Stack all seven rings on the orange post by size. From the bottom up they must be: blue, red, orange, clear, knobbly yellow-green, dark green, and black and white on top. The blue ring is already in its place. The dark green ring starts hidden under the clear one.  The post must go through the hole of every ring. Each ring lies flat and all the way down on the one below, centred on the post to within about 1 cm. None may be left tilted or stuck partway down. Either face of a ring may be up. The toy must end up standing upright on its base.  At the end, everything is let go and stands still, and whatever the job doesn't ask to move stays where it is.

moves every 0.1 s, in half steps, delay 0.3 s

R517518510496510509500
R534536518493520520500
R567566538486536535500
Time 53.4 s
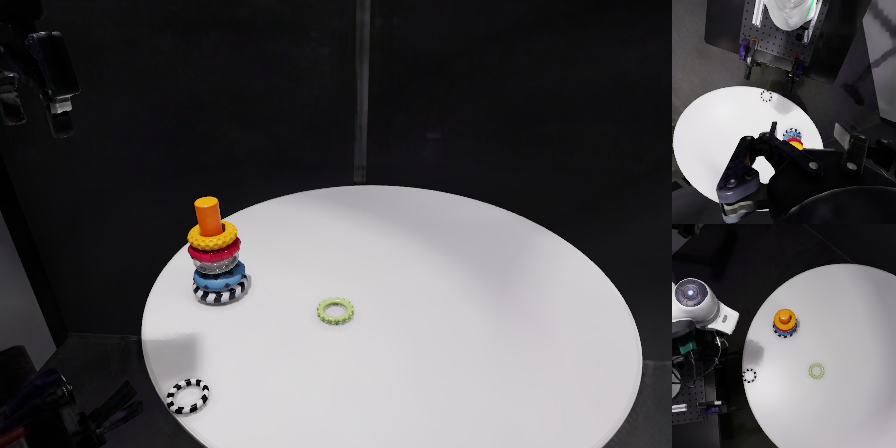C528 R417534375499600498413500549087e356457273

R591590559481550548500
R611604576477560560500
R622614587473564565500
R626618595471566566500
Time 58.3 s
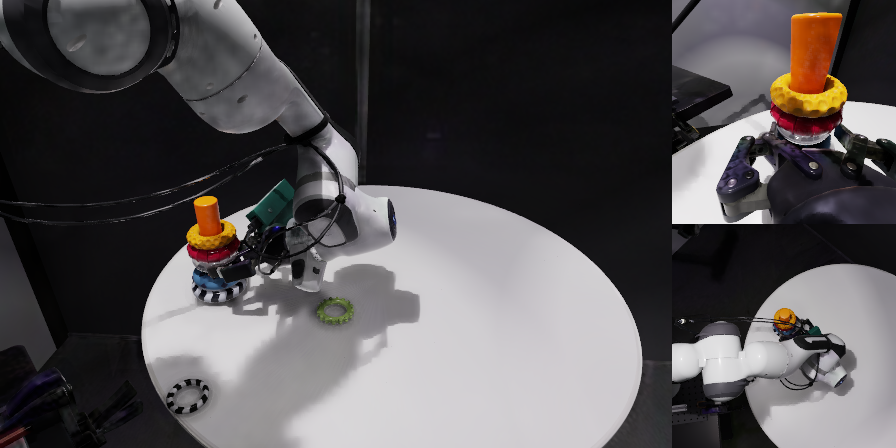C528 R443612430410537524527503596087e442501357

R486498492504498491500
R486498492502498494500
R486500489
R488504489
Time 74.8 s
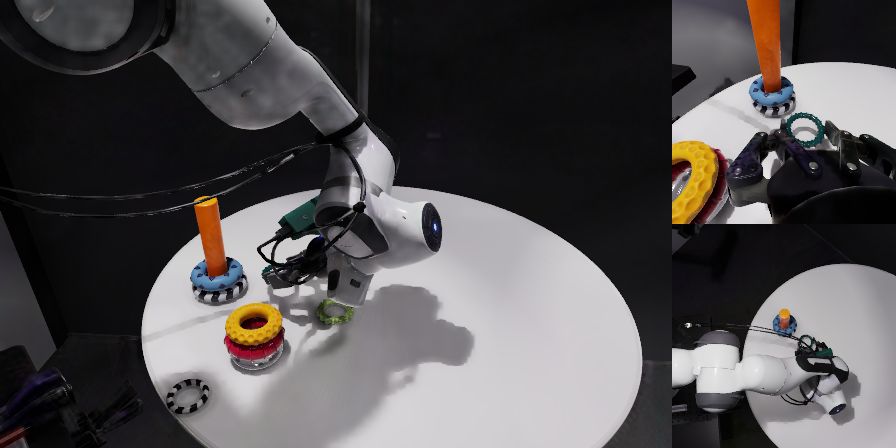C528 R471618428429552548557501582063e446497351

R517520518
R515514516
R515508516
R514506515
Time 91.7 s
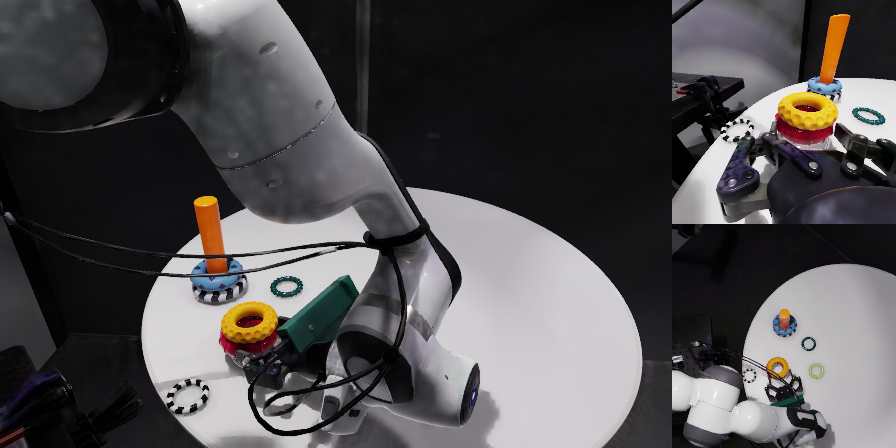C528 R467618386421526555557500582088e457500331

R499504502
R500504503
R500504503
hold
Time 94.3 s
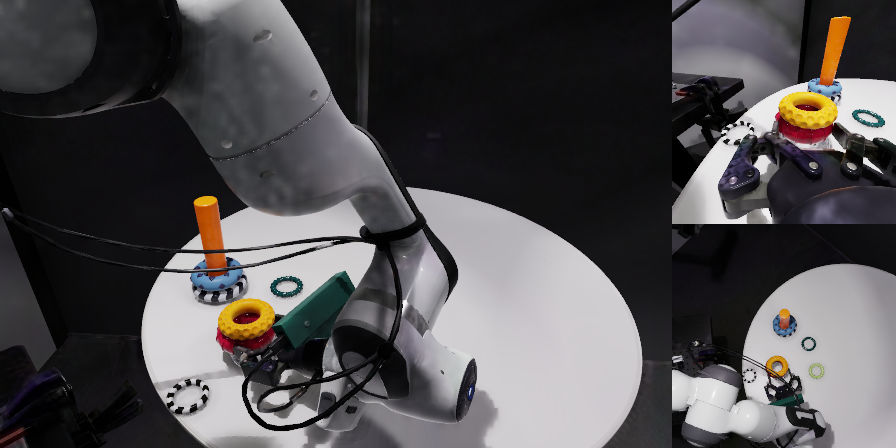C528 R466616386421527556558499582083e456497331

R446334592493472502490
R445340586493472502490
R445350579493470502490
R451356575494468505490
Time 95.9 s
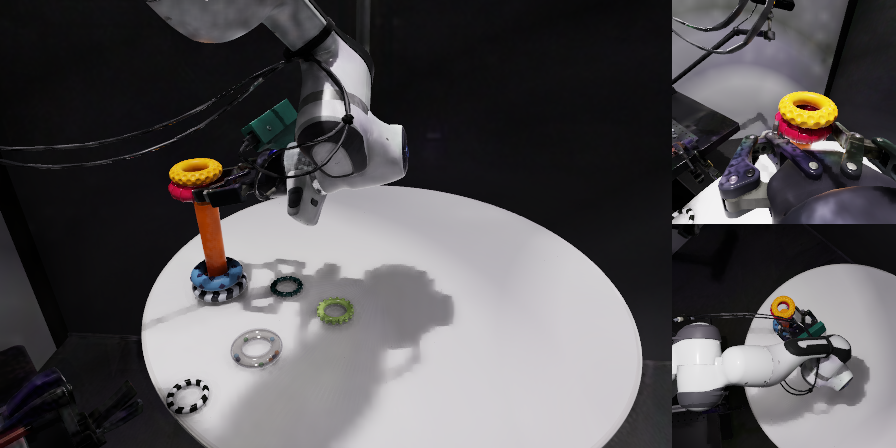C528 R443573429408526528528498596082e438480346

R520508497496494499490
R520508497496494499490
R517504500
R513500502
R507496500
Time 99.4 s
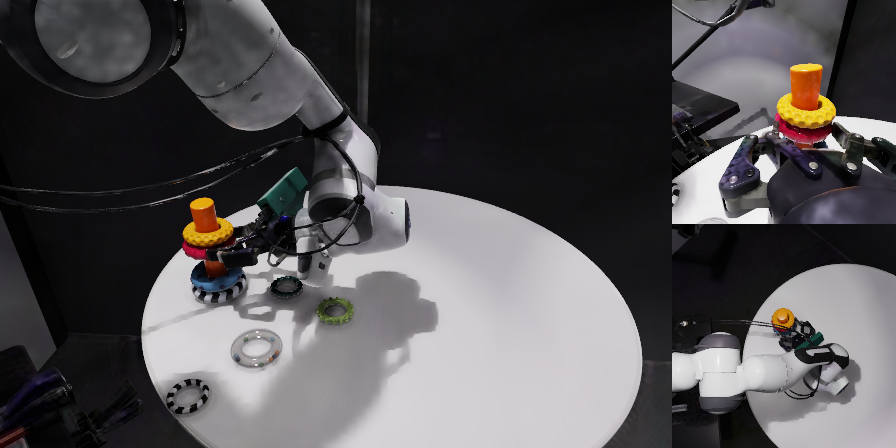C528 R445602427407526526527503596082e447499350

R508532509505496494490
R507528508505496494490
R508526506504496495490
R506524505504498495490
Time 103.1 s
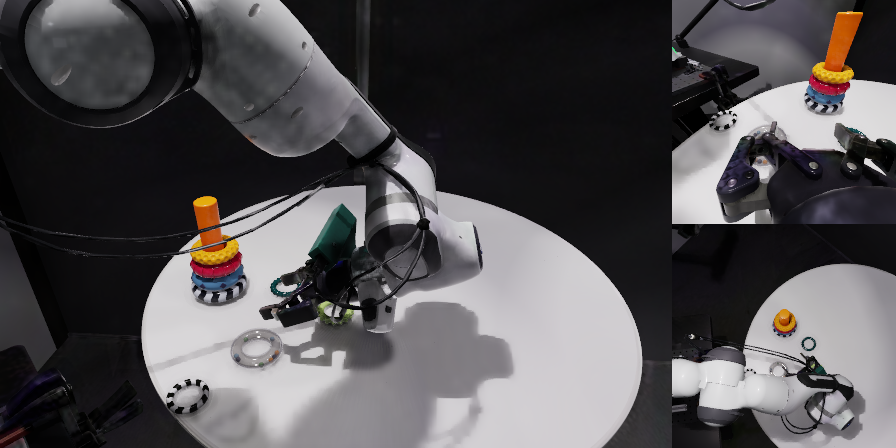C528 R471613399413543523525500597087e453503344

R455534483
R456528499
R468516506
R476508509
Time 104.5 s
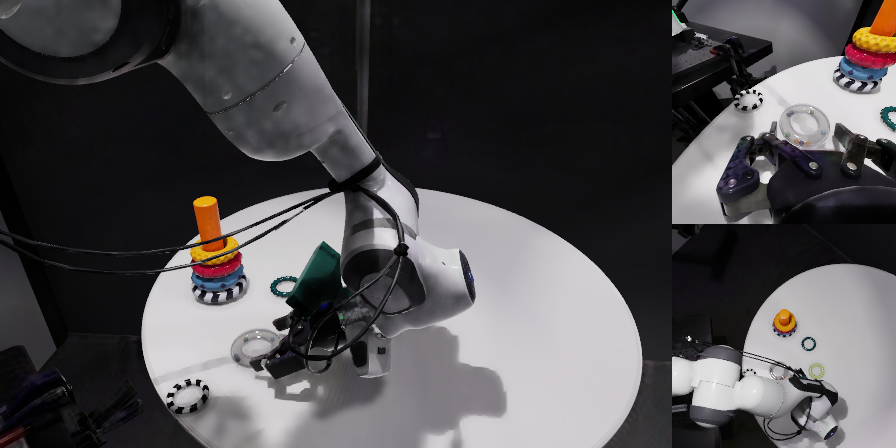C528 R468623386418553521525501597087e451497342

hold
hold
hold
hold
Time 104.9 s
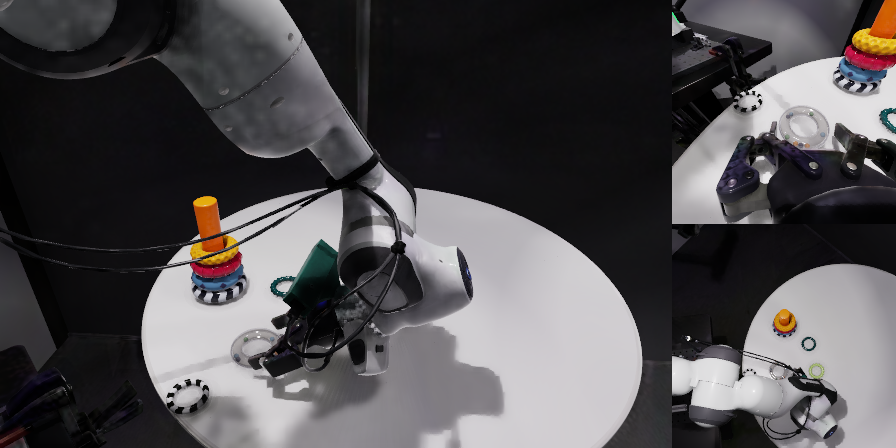C528 R468623386418553521525500597087e451496342

hold
hold
hold
hold
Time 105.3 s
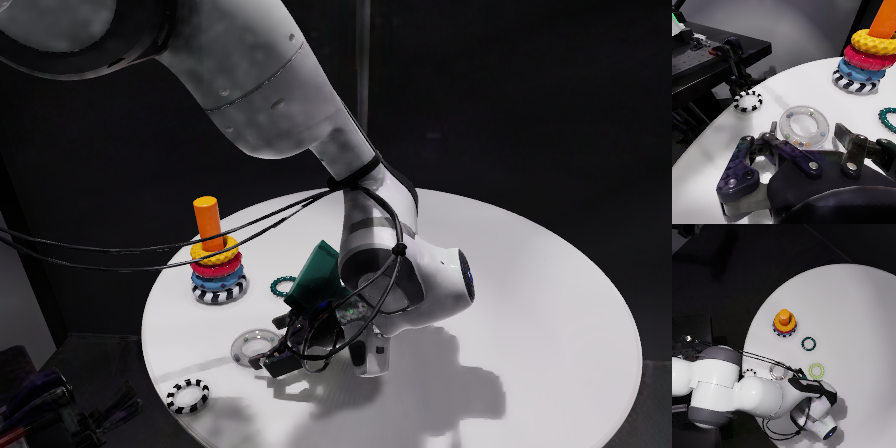C528 R468623386418553522526500597087e451496341

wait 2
R493508502
R485512504
R481516506
R478518506
R482516507
R485512506
R491510506
R494508505
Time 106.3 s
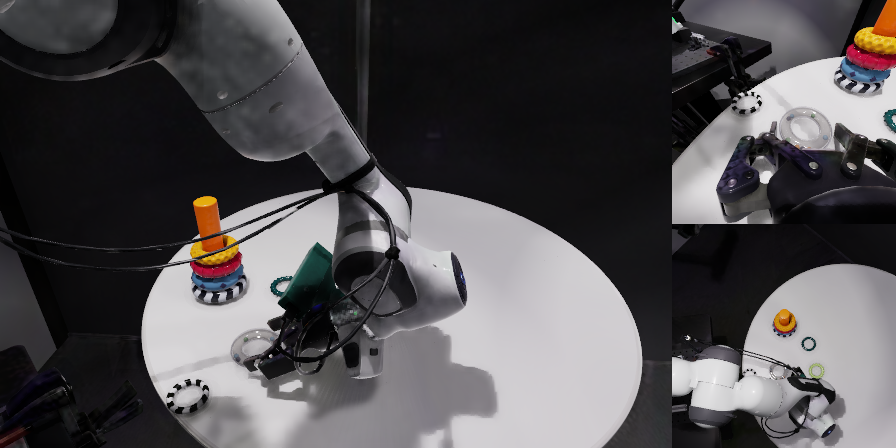C528 R466624386418553522526500597087e451496342

R496506505
R498504506
R498504506
R498504506
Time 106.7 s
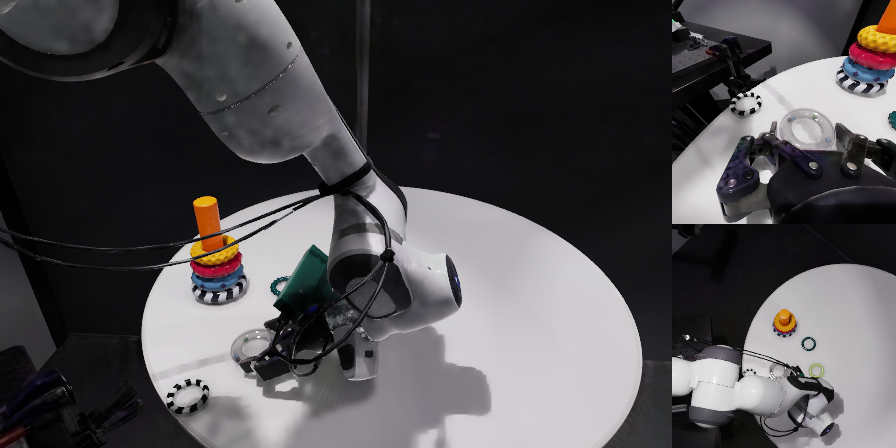C528 R464625386418553522526501597087e451496342

R499504504
R499504502
hold
R502504497
R502502497
hold
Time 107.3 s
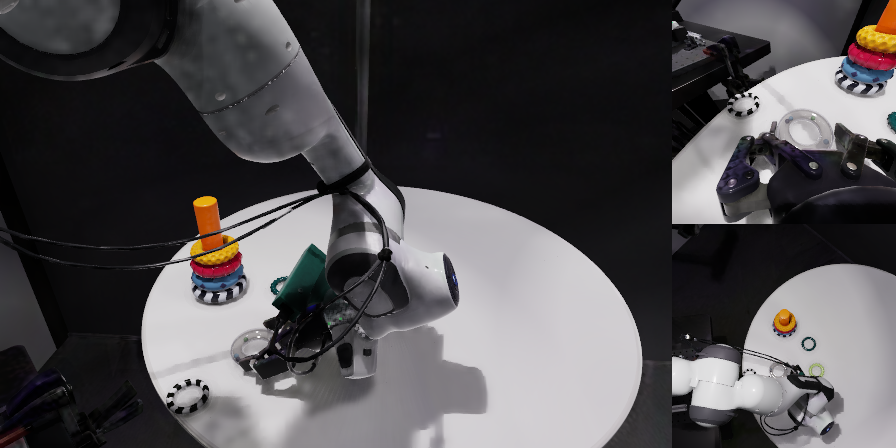C528 R464625387418553522526500597087e451496342

hold
hold
hold
R500500500502500501475
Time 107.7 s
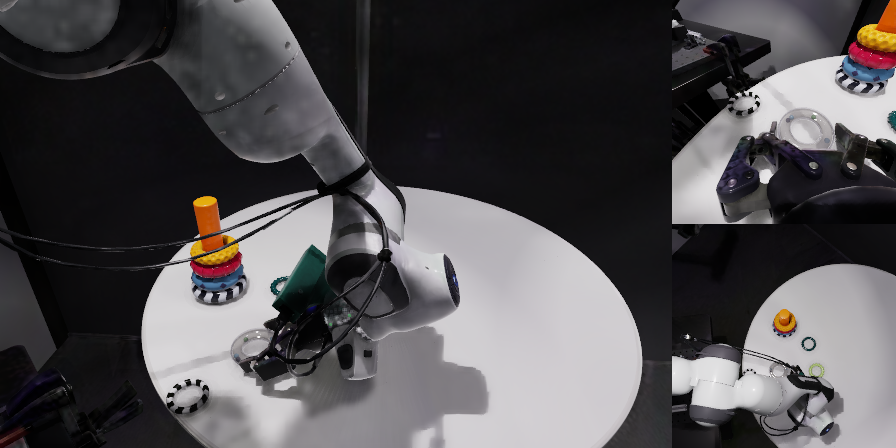C528 R464626387418553522526500597087e450496343

R500500500502500501475
R500500500500500500475
R500500500500500500481
R500500500500500500481
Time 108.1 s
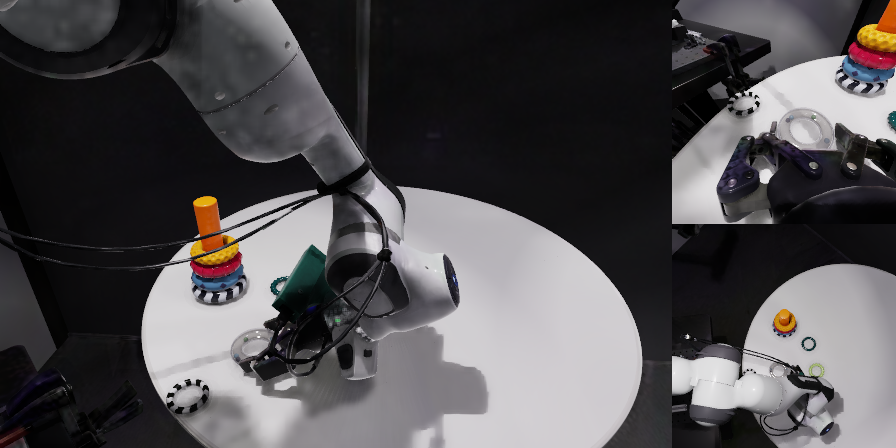C528 R464626387418553522526500597085e450496343

R500500500500500500481
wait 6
R499472502
R498442503
R484396528
R469354552
R452326574
R438314586
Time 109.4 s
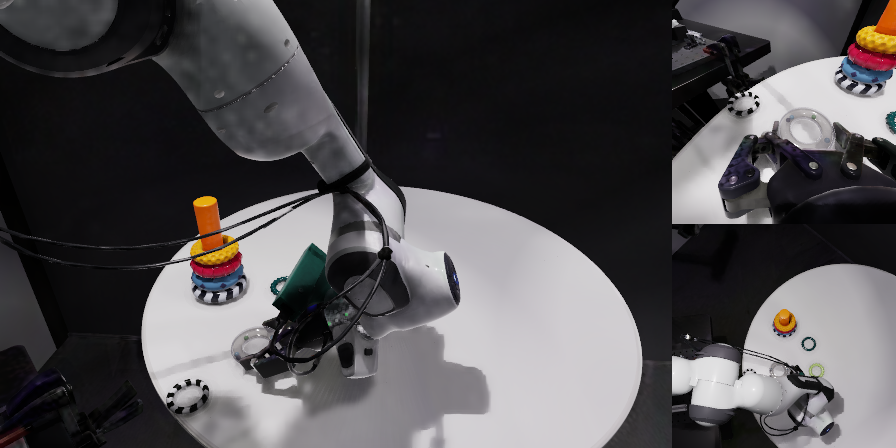C528 R464624388418553522526499597082e449494343

R431314588
R429320584
R431328581494502501490
R434334578495504504490
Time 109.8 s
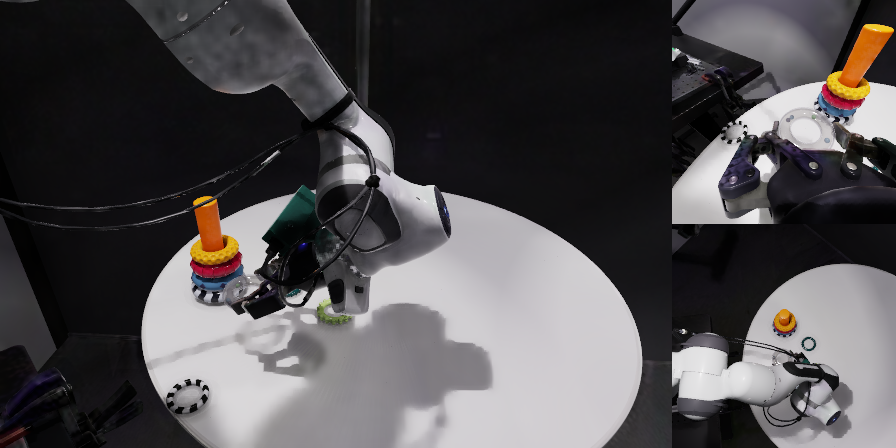C528 R460603399418553523525498597082e442482343

R431374588495504504490
R427414597495504504490
R434464588493502502490
R446500575494502501490
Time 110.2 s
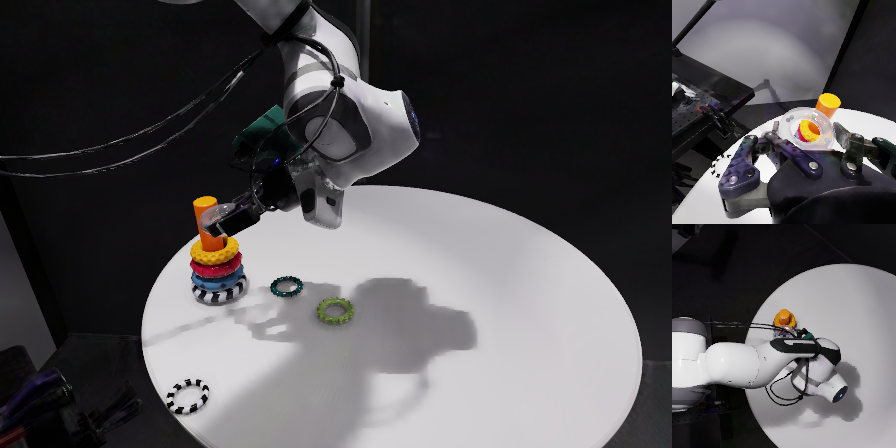C528 R451578414418553523525497597082e431470342

R470522550494502501490
R489530532494504501490
R502528517496504502490
R509522512496506502490
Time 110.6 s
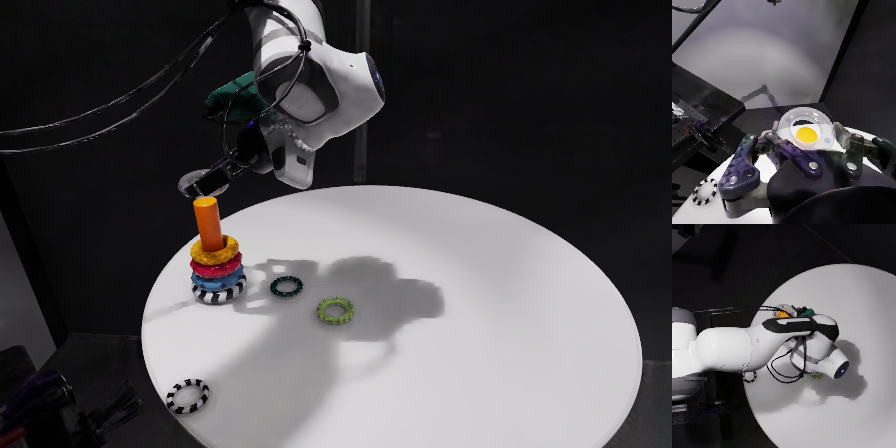C528 R441571426418552522524498597082e425467343

R509510512
R509502512
R509496512
R509494512
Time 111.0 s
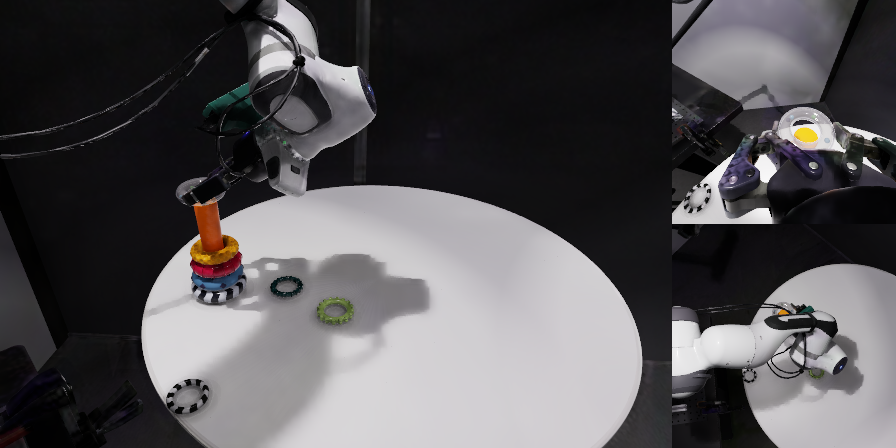C528 R439575429418552521525499597082e426469346

R508494509
R507496508
R504498505
hold
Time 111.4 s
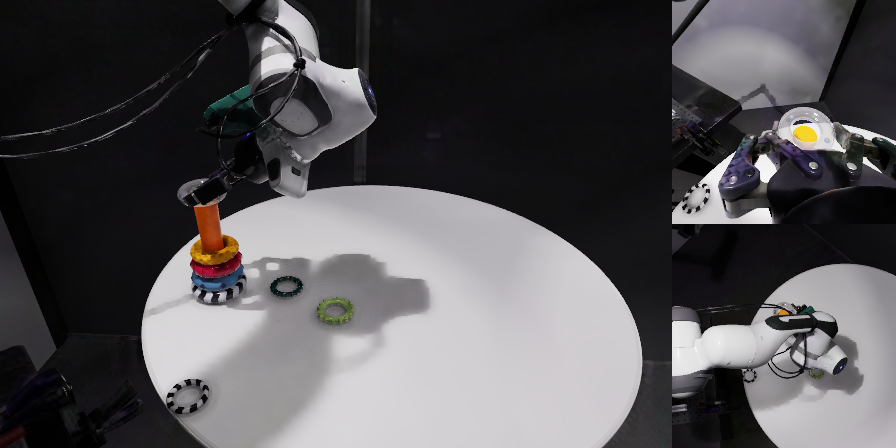C528 R439576429418553522525499597082e426469346

hold
R501504498
hold
hold
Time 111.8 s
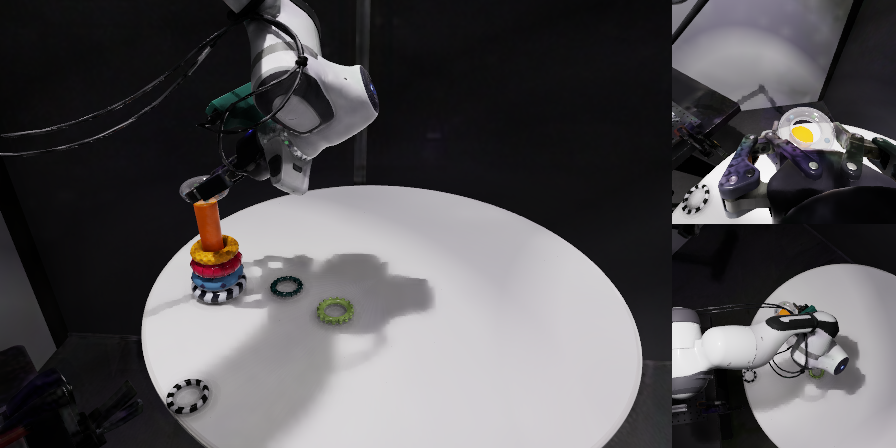C528 R440575430418552523527500596082e427469346

hold
hold
hold
R496512495
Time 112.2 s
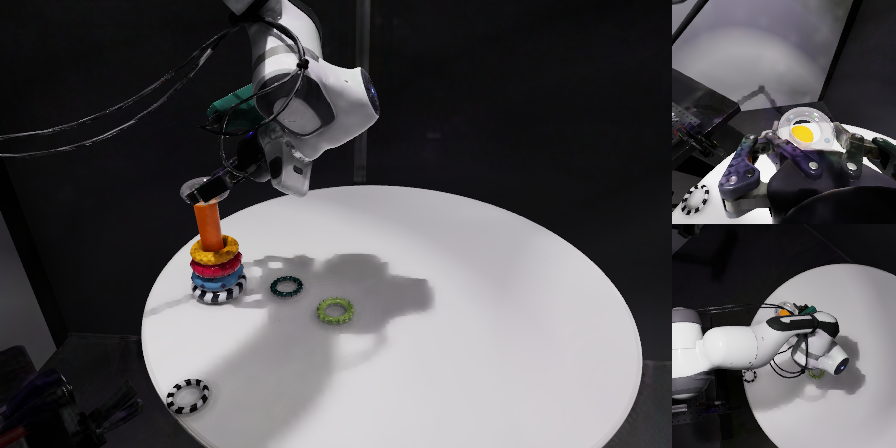C528 R440576430418552523527500596082e427470346

R495524494
R495538494
R495546494
R495566494
R495580494
R495588494
R496590495504496498490
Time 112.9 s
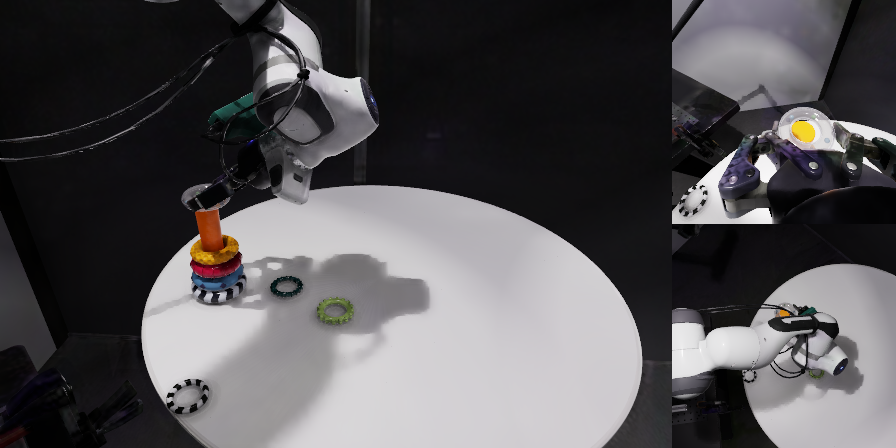C528 R440580430418552523528502596082e429472347

R497574498504496498490
R500558500504496498490
R500536503505496496490
R500524503505496496490
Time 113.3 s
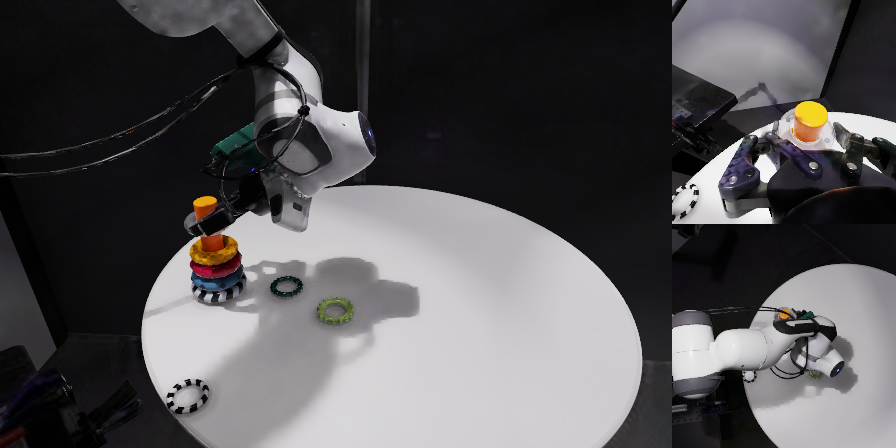C528 R439592429418552523528503596082e432476350

R499512502505496496490
R497506500505496496490
R497504500504496498490
R498504499504496498490
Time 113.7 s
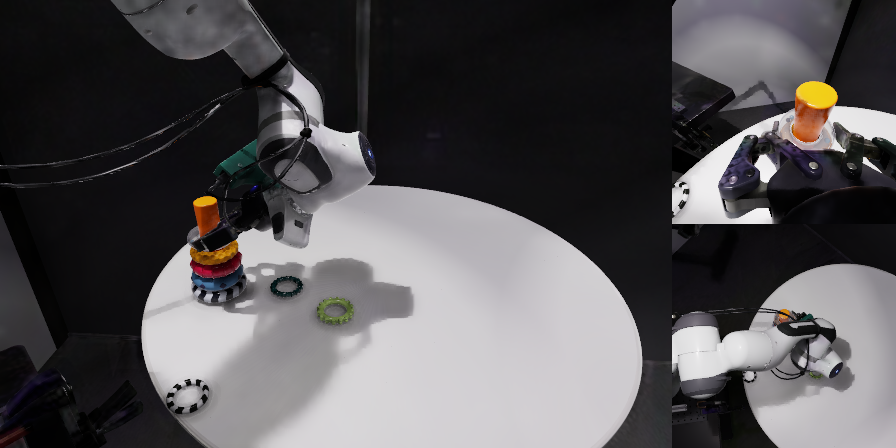C528 R439598429418552523528503596082e434480352

R498504499504496498490
R497506498504496498490
R497506498
R497506498
R498504499
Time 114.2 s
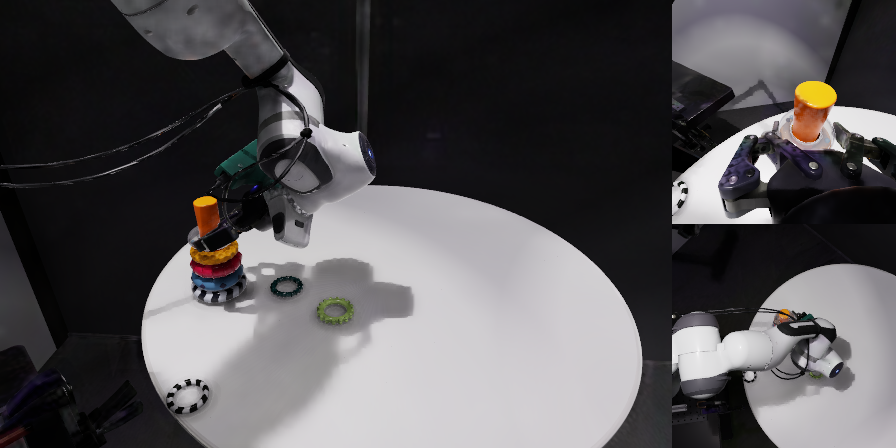C528 R440598430418552523527502596082e434480352

hold
hold
hold
hold
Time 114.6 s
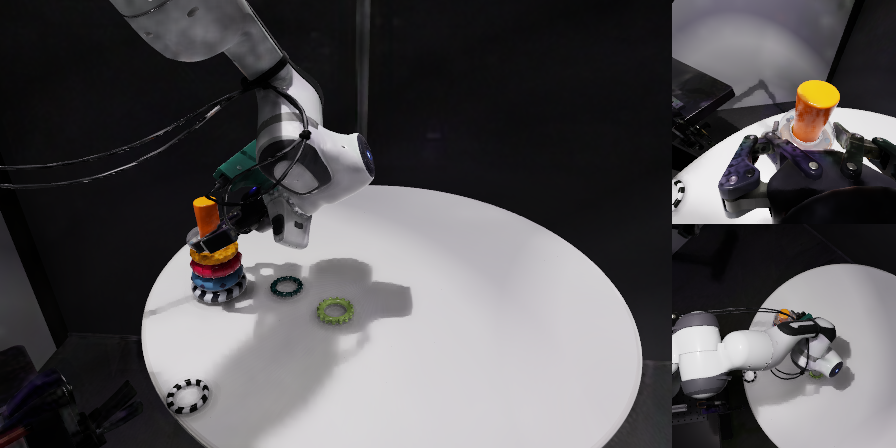C528 R439599430418552522526500597082e434481352

hold
hold
R500498500500500500514
R500498500500500500506
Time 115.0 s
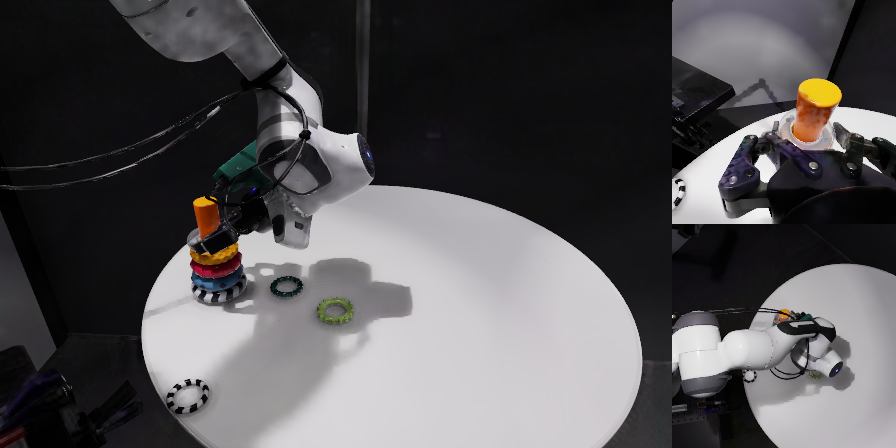C528 R439599429418553522526500597082e434481352

R500498500500500500506
hold
hold
hold
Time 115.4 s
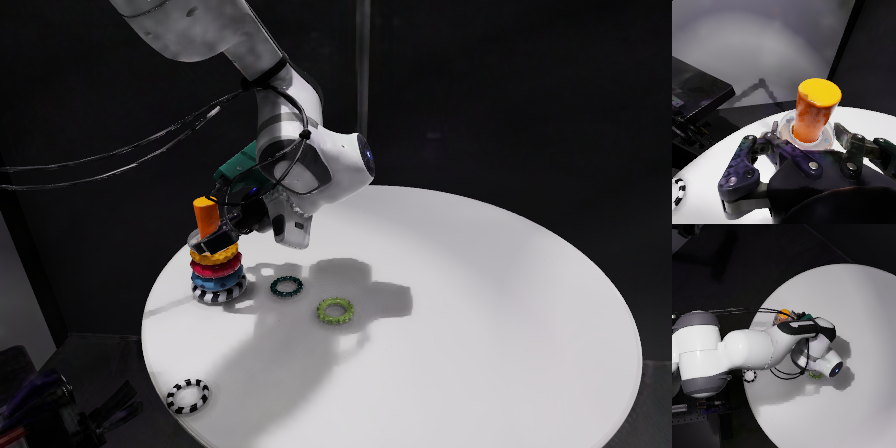C528 R439599429418553522526500597086e434481352

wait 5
R525496494
R551494486
R585496474
R609500465500498500500
R636522452495498486500
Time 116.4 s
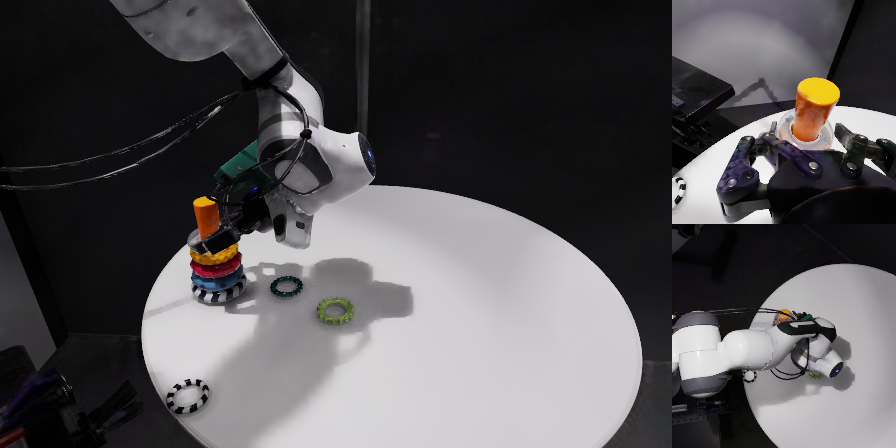C528 R441599429418553522526500596087e434481352

R652542444490496473500
R657554441486496465500
R661558443487494460500
R661560446487496458500
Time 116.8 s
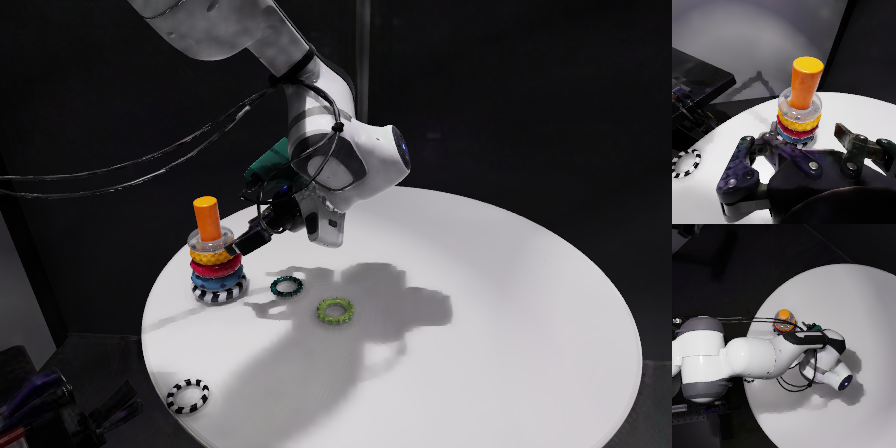C528 R457599425422558523528499596087e437483351

R664562446487496458500
R649566449486496459500
R632570454486496462500
R582574471489496474500
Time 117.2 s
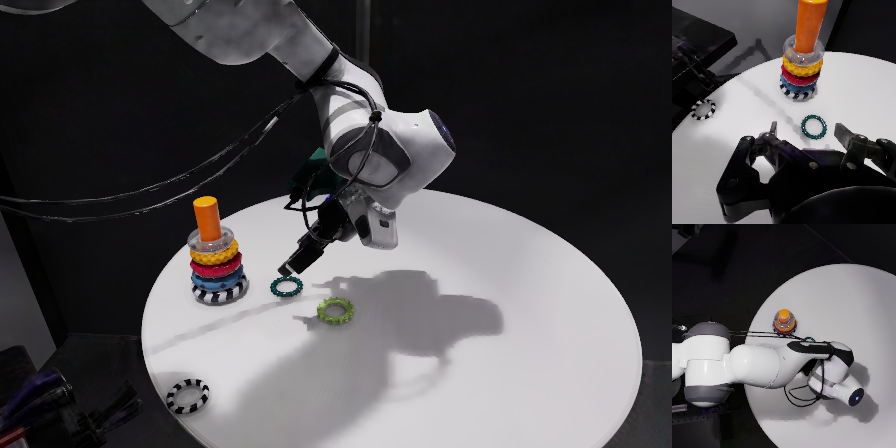C528 R478604417434572520528499596087e440486350

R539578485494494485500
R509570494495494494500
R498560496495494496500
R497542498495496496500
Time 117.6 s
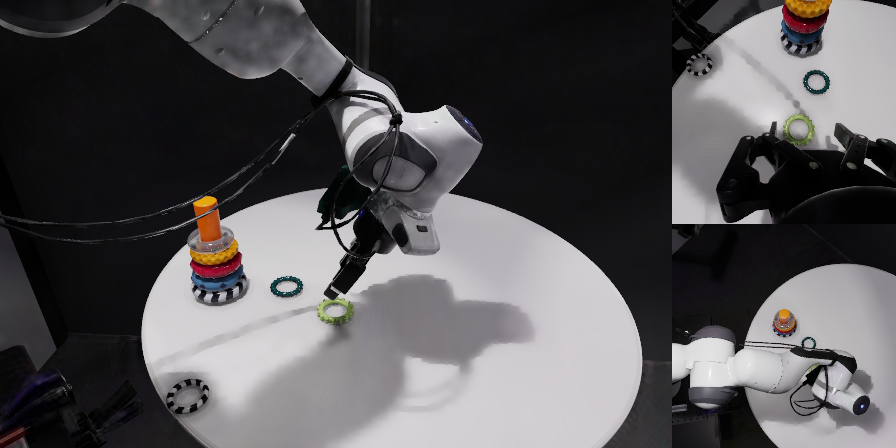C528 R498612411449585516529499596087e442491351

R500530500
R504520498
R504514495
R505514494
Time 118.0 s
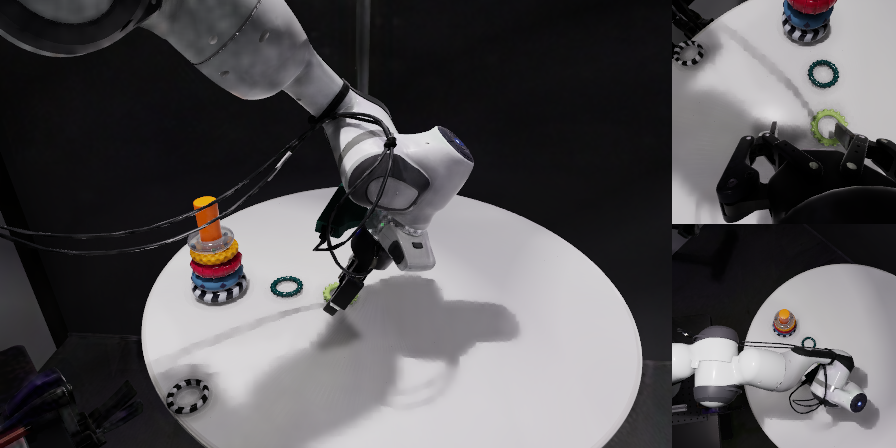C528 R497620411451586515527499596087e443495353

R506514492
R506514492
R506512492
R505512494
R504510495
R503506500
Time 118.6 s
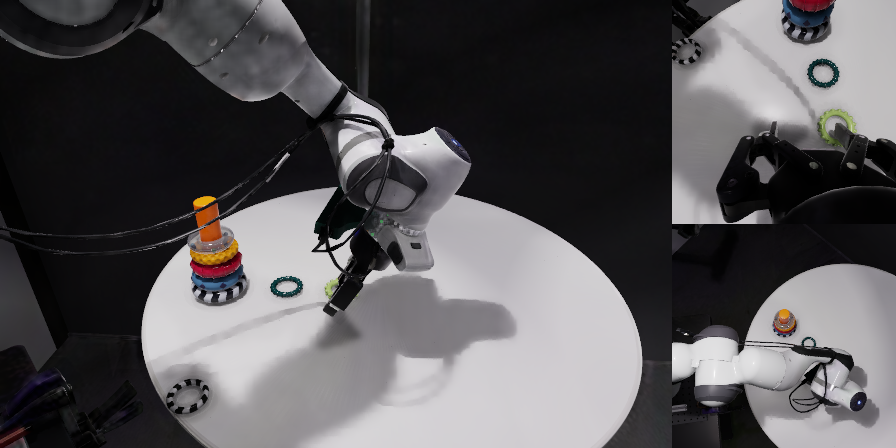C528 R497621411451586514527499596087e443495353

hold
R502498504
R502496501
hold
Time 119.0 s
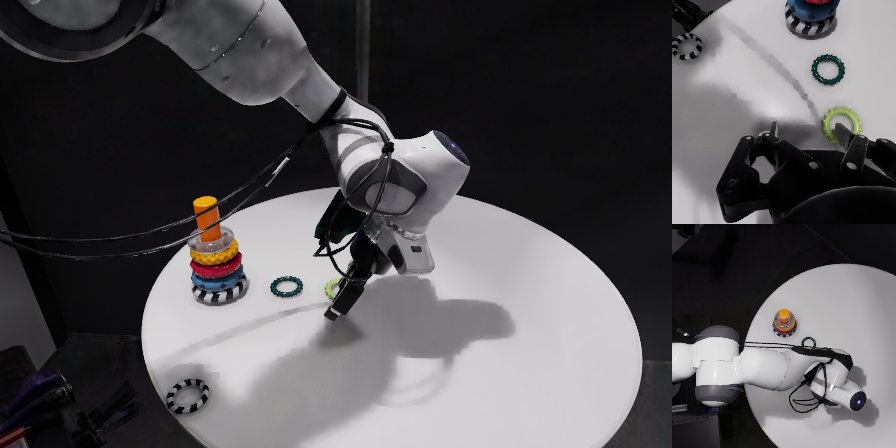C528 R498623410452587512526500597087e443496353

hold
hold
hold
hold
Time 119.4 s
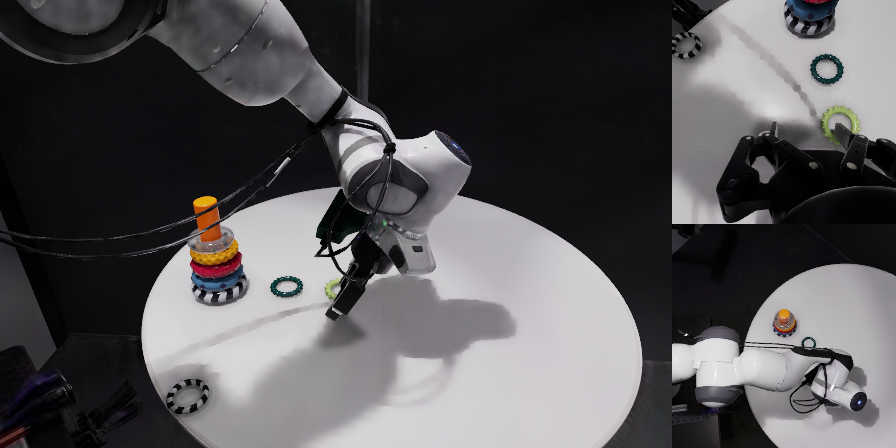C528 R498623410452587513526500597087e444496353

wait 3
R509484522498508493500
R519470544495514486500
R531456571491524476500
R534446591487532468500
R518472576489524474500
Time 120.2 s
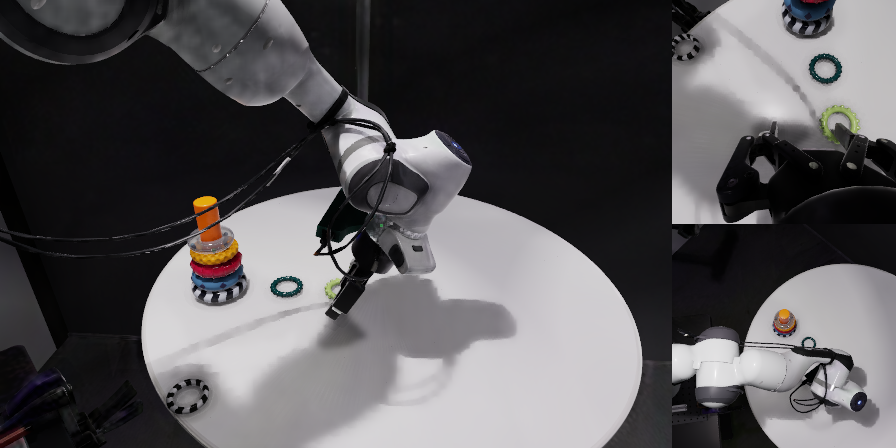C528 R499622411453587514528500596087e443496353

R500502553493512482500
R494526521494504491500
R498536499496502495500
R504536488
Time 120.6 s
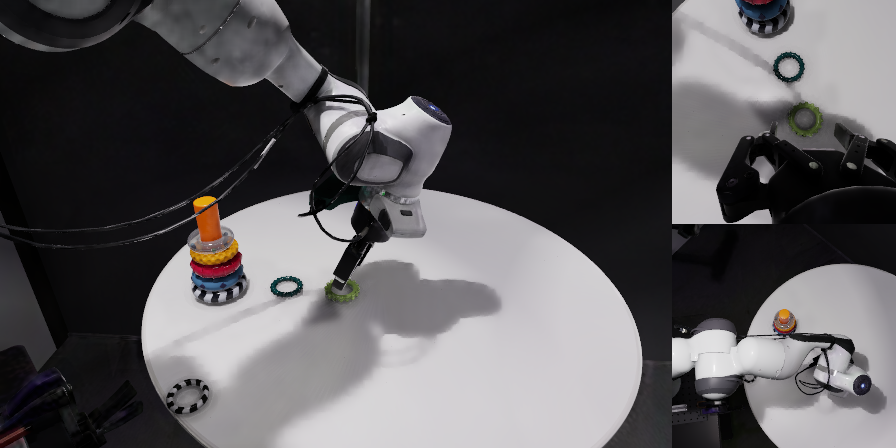C528 R503617423465592516541500591087e440494356

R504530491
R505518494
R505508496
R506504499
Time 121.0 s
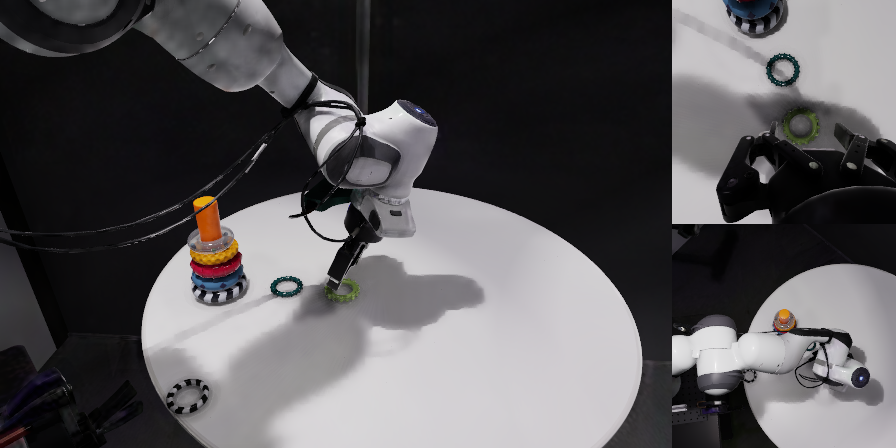C528 R501621426467593515542501591087e438495359

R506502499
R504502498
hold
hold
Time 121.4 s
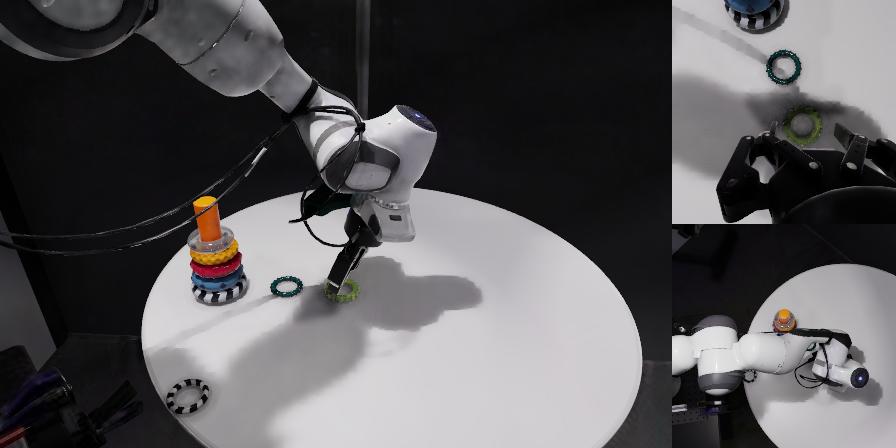C528 R501622426468594515542501591087e439496359

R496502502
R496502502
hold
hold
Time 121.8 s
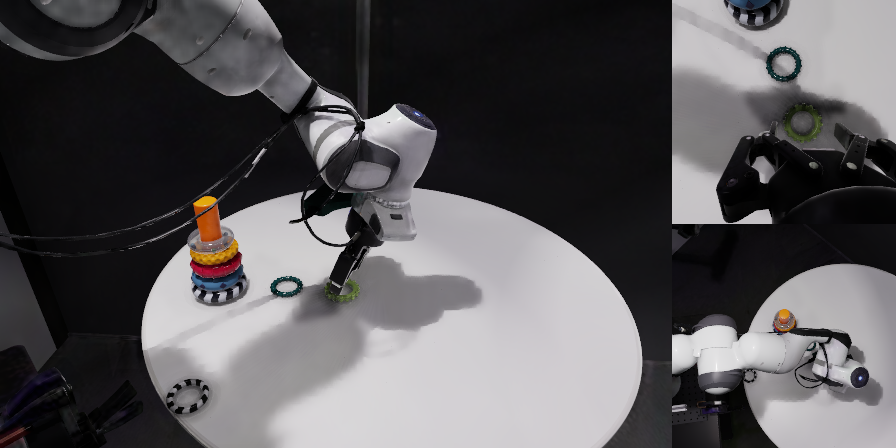C528 R502622426469594514542501591087e438496359

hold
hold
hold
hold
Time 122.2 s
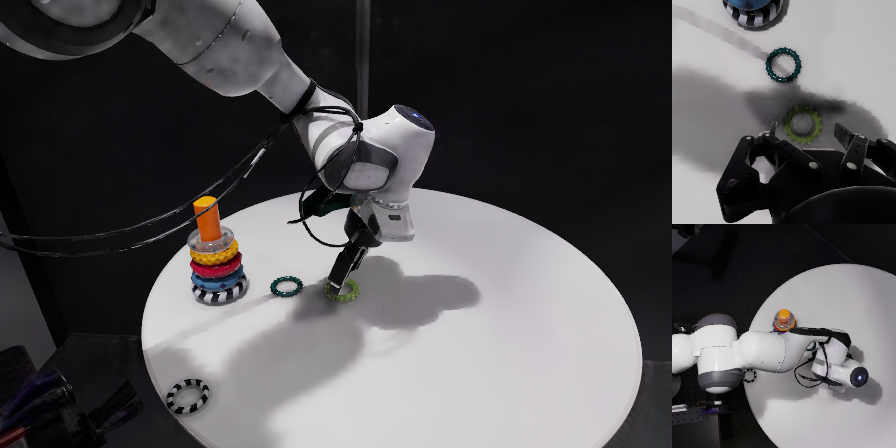C528 R502623426469594514543501590087e438496360

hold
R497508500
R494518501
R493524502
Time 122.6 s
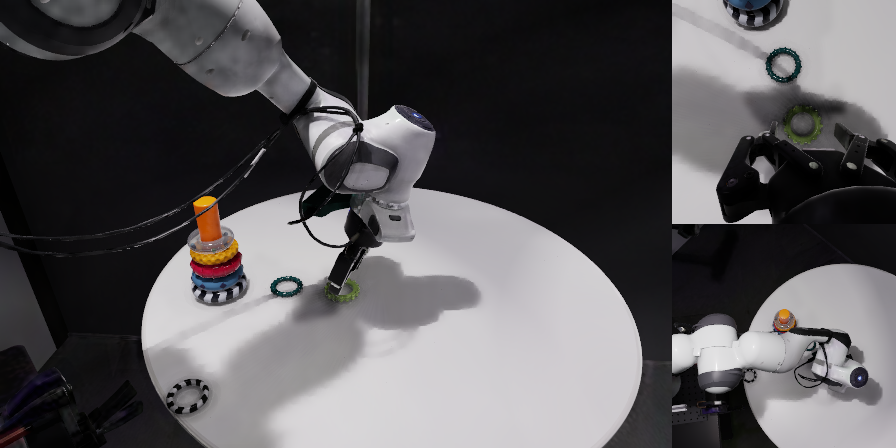C528 R502623426469594514542500591087e438496360

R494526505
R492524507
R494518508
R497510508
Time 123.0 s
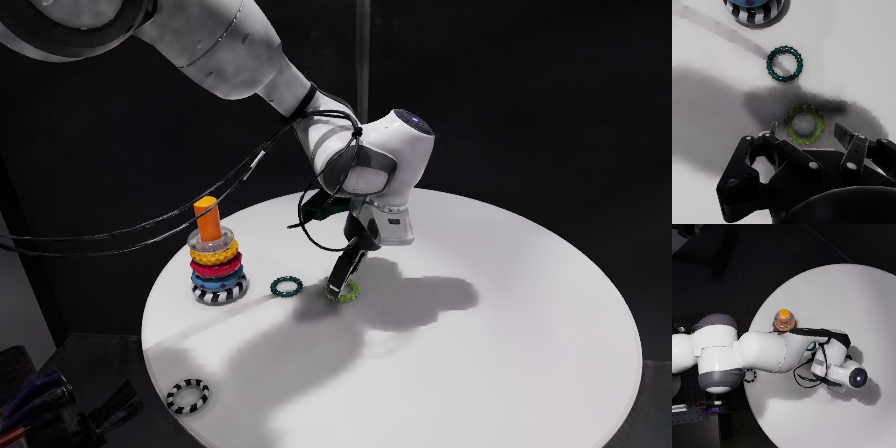C528 R501624425469594514542500591087e438497360

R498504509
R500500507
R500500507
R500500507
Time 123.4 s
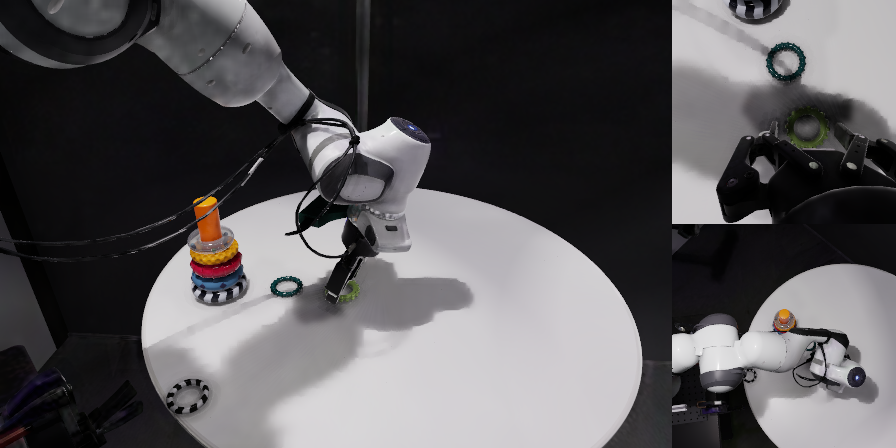C528 R501627425469594514542501591087e438498361

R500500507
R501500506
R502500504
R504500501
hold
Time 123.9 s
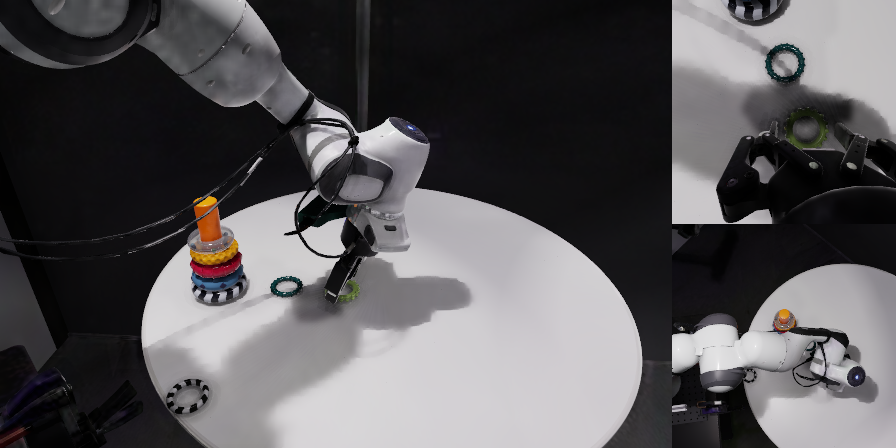C528 R500627426469594514542500591087e438498361

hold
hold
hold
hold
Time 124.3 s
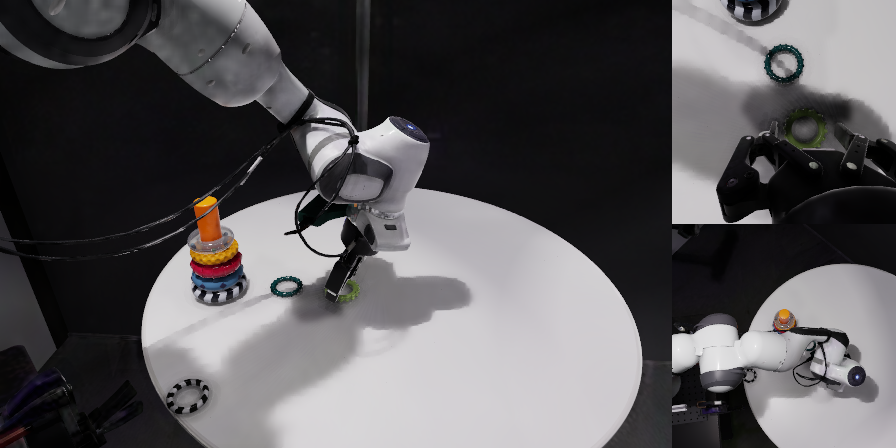C528 R500627426469594514542500591087e438498361

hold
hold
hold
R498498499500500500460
